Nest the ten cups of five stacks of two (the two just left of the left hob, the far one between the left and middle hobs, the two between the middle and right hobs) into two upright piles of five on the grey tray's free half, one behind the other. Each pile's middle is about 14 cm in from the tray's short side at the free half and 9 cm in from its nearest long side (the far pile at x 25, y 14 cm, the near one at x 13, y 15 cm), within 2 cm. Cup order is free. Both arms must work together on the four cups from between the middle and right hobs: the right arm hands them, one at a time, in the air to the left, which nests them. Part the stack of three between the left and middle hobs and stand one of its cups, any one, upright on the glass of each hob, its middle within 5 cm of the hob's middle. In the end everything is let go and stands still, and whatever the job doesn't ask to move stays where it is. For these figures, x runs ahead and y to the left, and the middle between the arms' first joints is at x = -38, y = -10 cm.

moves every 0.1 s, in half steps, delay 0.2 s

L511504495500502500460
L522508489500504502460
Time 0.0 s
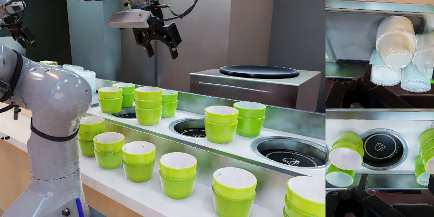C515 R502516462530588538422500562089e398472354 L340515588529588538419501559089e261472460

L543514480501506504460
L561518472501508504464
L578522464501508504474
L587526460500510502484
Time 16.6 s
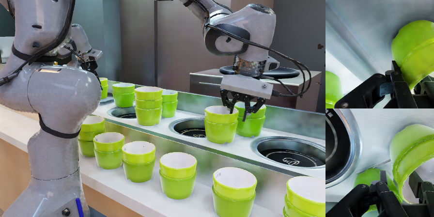C515 R562563465499593537408485535040e459450415 L416568608525592531459481589017e320452530

R496496501
hold
hold
hold
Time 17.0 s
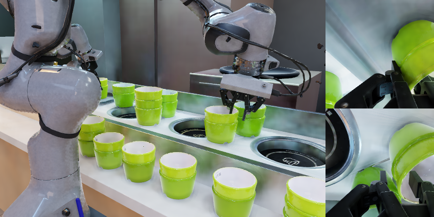C515 R561562465499593538408485535040e458450415 L416568608525592531459481589017e320452530

hold
hold
R502502500498500500460 L498498500500500500524
R502504500498500500460 L498496500500500500524
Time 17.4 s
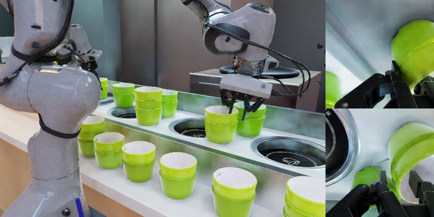C515 R561562465499593538408485535040e458450414 L416568608525592531459481589017e320452530

R502504500498500500464 L495482495500500500524
R502504500498500500474 L489468488500500500514
R502502500498500500484 L481444480498500500505
R502504500498500500494 L472428467
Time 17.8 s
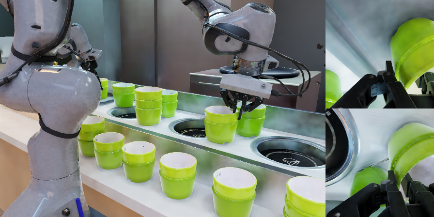C515 R561562465499593538408485535011e458450414 L417566608525591532459480589038e319451529

R502504500498500500494 L467442464
R502484500498500500494 L466438456497504505500
R502466500 L464436451497504505500
R502434500 L479440443495510505500
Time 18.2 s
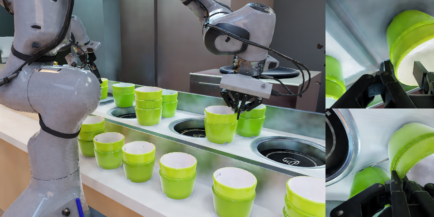C515 R561562465499593538408485535006e458450414 L416556607527590533458480588040e315449523

R500402502 L491444434495514507500
R490384512503498503494 L509458430495518505500
R482376520503494503494 L519472430495520505500
R478400519503496503494 L516488443493518506500
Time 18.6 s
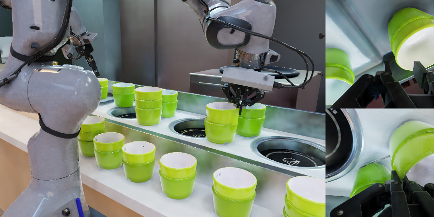C515 R562556464500593536407487534006e457449411 L415546601528590533461479590040e310447515

R467422536503488503494 L522492444493520506500
R456440549501482506494 L528490442493522506500
R446454563499474504494 L539484438493524506500
R442460572497470505494 L545478435493526506500
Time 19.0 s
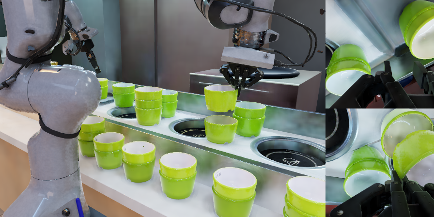C515 R560543468499593538405486530006e454447404 L419542594530590531469479593040e309446511

R441464575497468503494 L546476432493526506500
R442464572497466503494 L547476434493526506500
R444466570496466501494 L547478434493526504500
R447466567496464501494 L547478434493526504500
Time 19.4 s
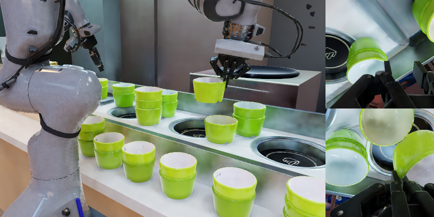C515 R551539479492592537402485516006e453447404 L426538585532591527480479596040e309446510

R447468567496464501494 L549480434493528506500
R447468567496464501494 L549480434493528506500
R450470569496466501494 L551480435493528506500
R450474571496466501494 L553482435491528504500
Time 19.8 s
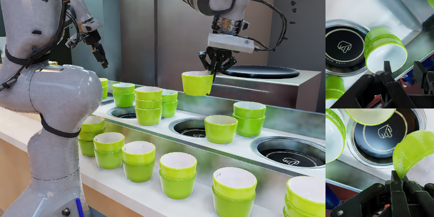C515 R542534490486592536401485499006e452447405 L433533577535591523491478597040e309446509

R451476573496466501494 L555486436491528504500
R451478574496466501494 L557488436491528506500
R450480577497466503494 L558488438491528506500
R448482579497466503494 L560488437491528506500
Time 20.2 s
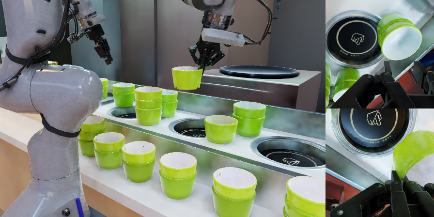C515 R533531500481593532403486482006e452447409 L440528568537591519503478598040e310446509

R447488582497466503494 L560486437491528506500
R447490582497466503494 L562486437491528504500
R445494582497466503494 L561486435491530504500
R445496582498466502494 L561488435491530506500
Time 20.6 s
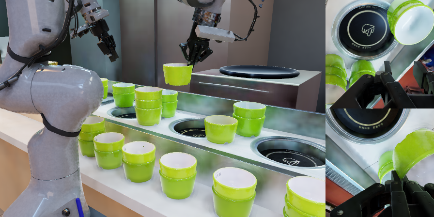C515 R524529511476593528407486466006e452448414 L447524560538591515515478596040e312447510

R445496582498466502494 L559488436489530507500
R444496580498466502494 L561486435489530507500
R444494580497466503494 L562486437491530506500
R442494581497468503494 L564488437491530504500
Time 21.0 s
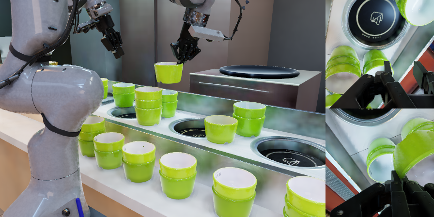C515 R515529522472593524414486450006e451450421 L455520551539591510527478594040e316448511

R442494581497466503494 L563492435491530506500
R442496581497466503494 L563496435491530506500
R445496576497468503494 L560500439491528506500
R452498568498472502494 L556506447493526506500
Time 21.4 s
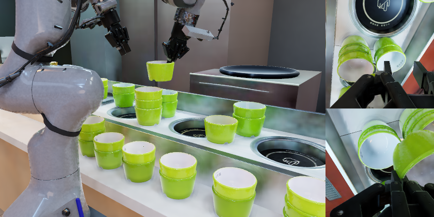C515 R506528532468593518424486437006e451452429 L463516542540592504538479590040e320449514

R460498560498476502494 L548510457493524506500
R475498543498484502494 L535512472495518505500
R479496535497486503494 L530512477495516507500
R480496529497488503494 L524512480495514507500
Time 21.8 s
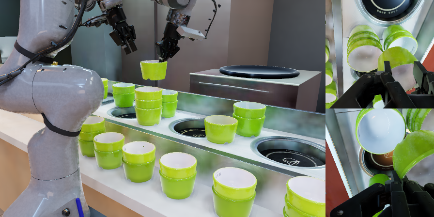C515 R498528541466593514433486427006e451455435 L470514534540592499547480586040e325451516

R480494529497488503494 L524512478495514507500
R480496529499488504494 L522512479495514505500
R481498527499490504494 L520514481495514505500
R483498524497490505494 L518514482495512505500
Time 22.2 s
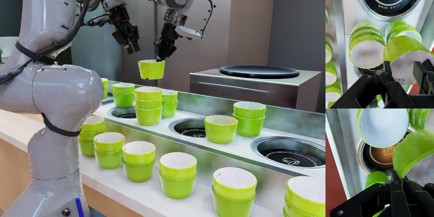C515 R496528544466593511437486424006e451456438 L472514532539592497551481584040e328452517

R483498524497492503494 L516514482495512505500
R483498524497492503494 L516512482497512505500
R486498520498494502494 L513512487497510507500
R491498514498496502494 L508512490497508507500
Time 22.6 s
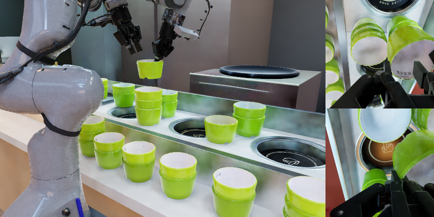C515 R493528546465593510440486421006e451457440 L475514530540592495553481583040e330453518

R494498510 L506512492495508507500
R496498509 L505514495495506505500
R496498509 L505514495495506505500
R496498509 L505514495495506505500
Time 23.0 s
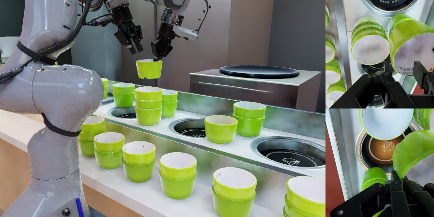C515 R493528548465593510441486420006e451458441 L475514529539592495554481582040e331453518

R496498509 L505512495497506505500
R499500506 L505506497
hold
R504500499
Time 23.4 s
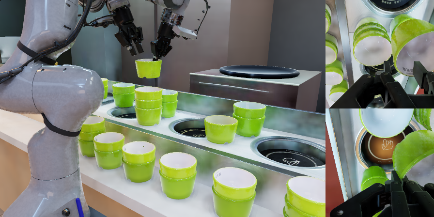C515 R492528548464593509442485420006e451458442 L476516528537593493557483581040e332454519

R503500497
L496498501
L496500501
L496500501
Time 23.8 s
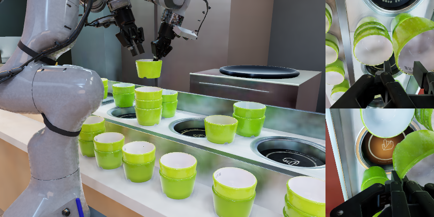C515 R492528549464593509442485420006e451459443 L476516528537593492557484580040e333455520

L496500501
L496500501
L496500501
L496500499
L502520498
L507536496
L512548497
L516542498
L520538500
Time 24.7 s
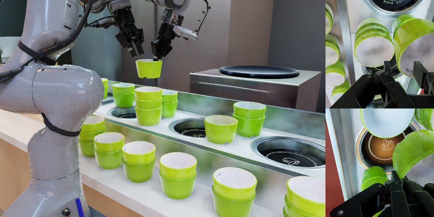C515 R492528549464593509442485420006e451459443 L476518528535593492558485580040e333455520

L520532498
L520530498
L520528496
L520526496
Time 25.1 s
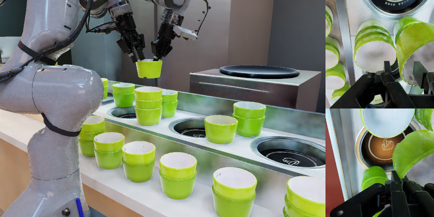C515 R492528549464593509442485420006e451459443 L477523528535593492558486580040e335456521

L520526496
L520526496503498497500
L518522496503496497500
L516516497503496497500
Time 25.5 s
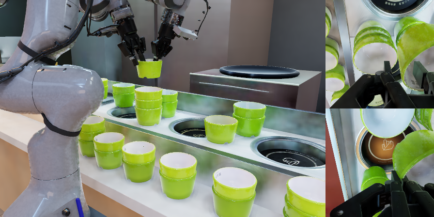C515 R492528549464593509442485420006e451459443 L478526528535593492559485580040e336456522

L516510498503496495500
L514508499503496495500
L514506499501494496500
L512506499501494496500
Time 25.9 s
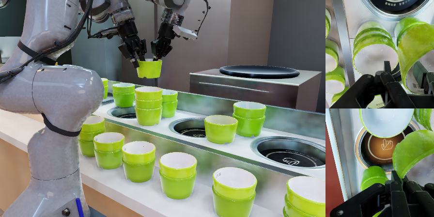C515 R492528548464593509442485420006e451459443 L478528528534594492559485579040e337457522

L510508500
L506506501
L502504502
hold
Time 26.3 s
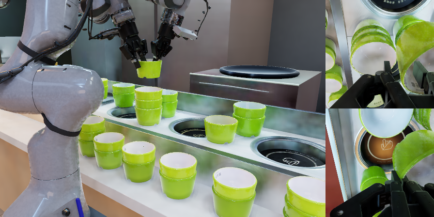C515 R492528548464593509442485420006e451459443 L480528527536593493557484580040e337457522

hold
hold
hold
L498498500500502500460
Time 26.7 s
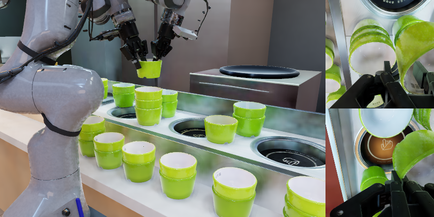C515 R492528548464593509442485420006e451459443 L480529527536593494557483581040e338457522

L498500500500502500460
L498500500500502500464
L498500500500502500473
L498500500500502500483
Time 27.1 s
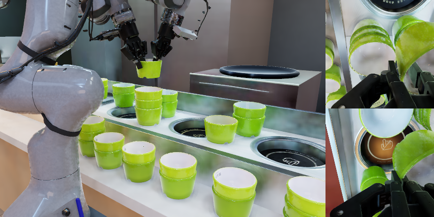C515 R492528548464593509442485420006e451459443 L480529527536593494557483581022e338457522

L500500500500502500493
L500498500500500500495
L500498500500500500495
R500500500498500500534 L500498500500500500495
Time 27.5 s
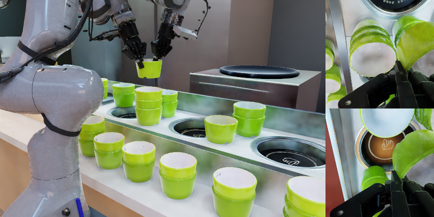C515 R492528549464593509442485420006e451459443 L480529527536593493557483581006e338457522

R500498500498500500534
R508484498498500500532
R514468497498500500522
R525444492498500500513
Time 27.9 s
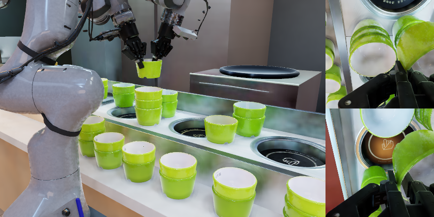C515 R492528549464593509442485420022e451459443 L480529527536593493557483581006e338457522

R534426486
R547428471497508503500 L490498510500498500495
R556440459496516501500 L482498520500494500495
R559466444496524501500 L467498536500488500495
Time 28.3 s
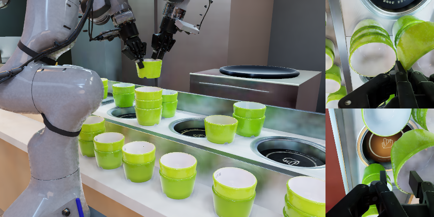C515 R495521548464593510442486420040e452459442 L480529527536593494557483581006e338457522

R557488432496528501500 L454498549500484500495
R550508423495532503500 L443498556500478500495
R548522422496532501500 L435500556498476498495
R546532422496534501500 L432502554498474498495
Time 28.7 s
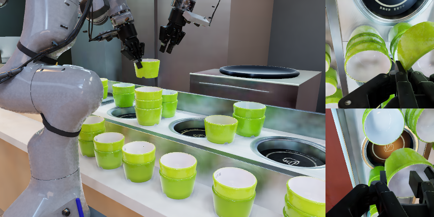C515 R504515540465593514434486427040e454457438 L477530533536593496554483583006e336456522

R542538423498532500500 L430504553498474498495
R540540423498532500500 L432504552500474498495
R541542425498532500500 L432504552498474498495
R543540425498532498500 L434504552498474498495
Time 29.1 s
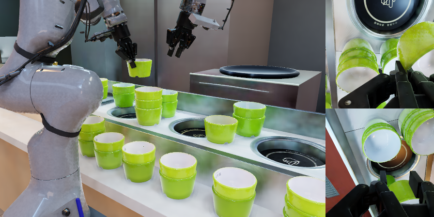C515 R512519530467593518423485438040e453453430 L469531543536593500545483588006e330453520

R543540425498532498500 L434504554498474498495
R543540425498532498500 L436504553497476497495
R543538425500532498500 L438504553497476497495
R543538427500532498500 L438506553499476496495
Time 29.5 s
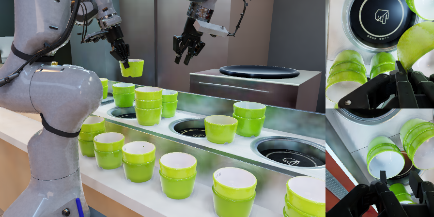C515 R519525519470593523415484451040e453450423 L461532552536593503535483592006e325451519

R543538427500532498500 L438506553500474498495
R545536426498532498500 L438504551498474498495
R545536426498532498500 L440504550497474497495
R547534426498532498500 L442502552497476497495
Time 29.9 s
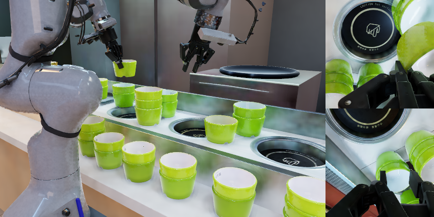C515 R527531509474592528408484464040e453449416 L453533562535593507525483595006e320449517

R547534428498532498500 L442504552499476496495
R547534428498532498500 L442504552499476496495
R549534427498532498500 L442504552497474497495
R549534427498532498500 L444504551497474497495
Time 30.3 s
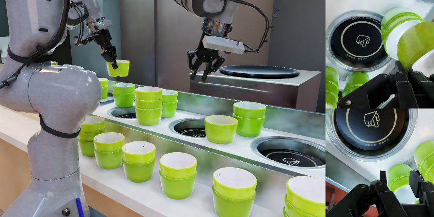C515 R534538499478592531404484479040e453448412 L444535572535593511515483597006e317448516

R550534429498532498500 L444502551497476497495
R550532429498532498500 L446502551499476496495
R550532431500532498500 L446502551499476496495
R550532431500532498500 L446504553499476496495
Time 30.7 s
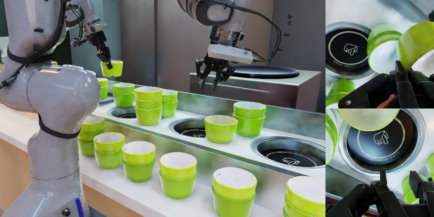C515 R541544488483593533402484494040e453448409 L436536581533593515504483598006e314448516

R551532433500532500500 L446504553499476496495
R551530435502532500500 L447506555500476498495
R554530437502534500500 L447506555500476498495
R540522458502524500500 L463502535500482498495
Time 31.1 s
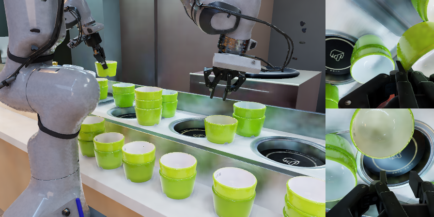C515 R548550477488593535402485508040e454448407 L428537591532593518494483598006e312447516

R538522461500522500500 L466500532500484498495
R540520467500522500500 L470500529502484498495
R542522466500522500500 L470500529502484498495
R535518474498518500500 L476498522502488498495
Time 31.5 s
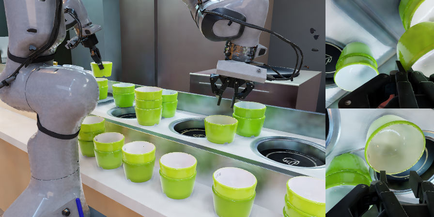C515 R553554469492593537403484520040e454448406 L422539598531593520486484598006e312447516

R534516476498516498500 L478498519502490500495
R533514480498514498500 L481498517502490500495
R533514482498514498500 L481498517502490500495
R531512483498512500500 L483498514502490500495
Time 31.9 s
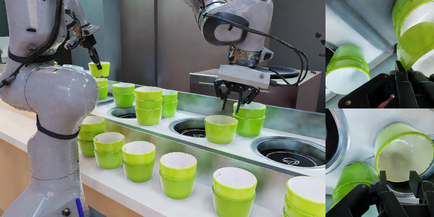C515 R556556465495593537405484526040e455448407 L419539602531593521481484597006e311447517

R529512483498512500500 L485498514502492500495
R529512485500510500500 L485498514502492500495
R529510485500510498500 L487498513502492500495
R529510485498510498500 L486498511502492500495
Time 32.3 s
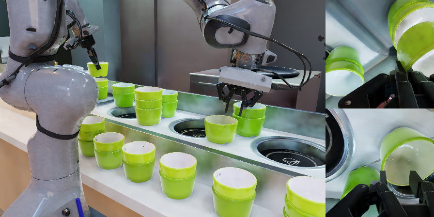C515 R557558462496593537406484530040e456448407 L417540604530593522479484596006e311447517

R526508488498508498500 L490498508502494500495
R521504493498506498500 L493498504
R520502498 L496496501
R518502498 L498496500
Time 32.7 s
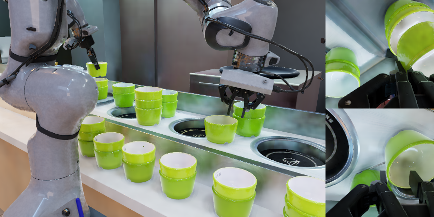C515 R559559460497593537407484533040e457448408 L416540606529593522477484596006e311447517

R518502498 L498496500
R518502498 L498496500
R516502498 L498496498
R515500501 L498498498
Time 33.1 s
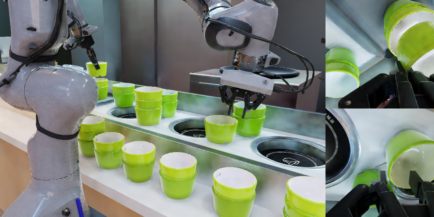C515 R559559460498593537407484534040e457448408 L416540606529593523476484596006e311447517

R511498502 L497498497
R507496503
R503496503
hold
